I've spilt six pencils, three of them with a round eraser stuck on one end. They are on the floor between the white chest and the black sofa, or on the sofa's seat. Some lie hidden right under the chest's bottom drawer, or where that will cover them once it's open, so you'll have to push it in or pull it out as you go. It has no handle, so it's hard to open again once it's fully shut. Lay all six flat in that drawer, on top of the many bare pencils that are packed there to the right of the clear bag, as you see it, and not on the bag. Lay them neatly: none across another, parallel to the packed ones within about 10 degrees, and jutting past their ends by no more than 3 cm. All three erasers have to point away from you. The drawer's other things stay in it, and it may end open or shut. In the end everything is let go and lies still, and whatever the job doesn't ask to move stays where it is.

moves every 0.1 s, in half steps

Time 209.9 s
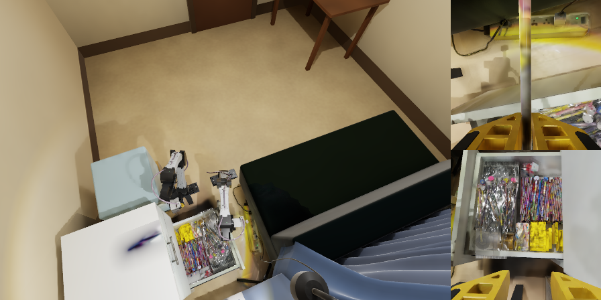C562 R437848331522582447408501462030 L519899319530594516513512402005

L449504445495534496496
L447506443495536496496
L450504446495534496496
L448506447495536496496
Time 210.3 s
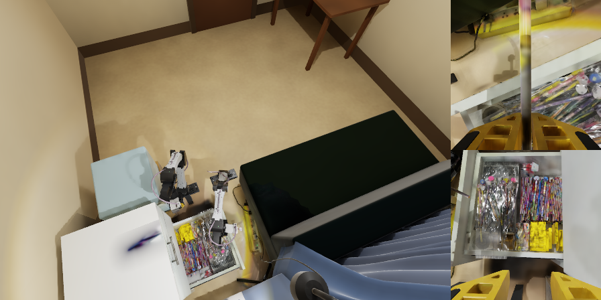C562 R437848331522582447408501462030 L509902312532594511496513401005

L446506446493538497496
L451504450493536497496
L448506451494536498496
L446508451494538498496
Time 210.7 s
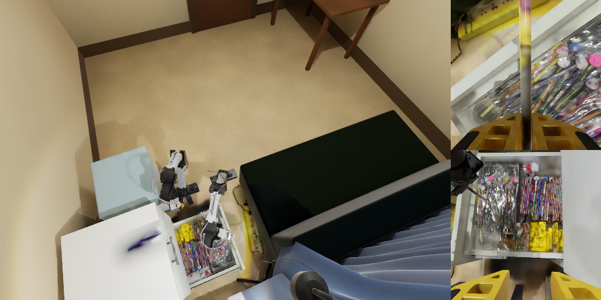C562 R437848331522582447408501462030 L499905305533594503478511403005

L450508452493534497496
L447510455494536498496
L443512454494538498496
L448510453492536499496
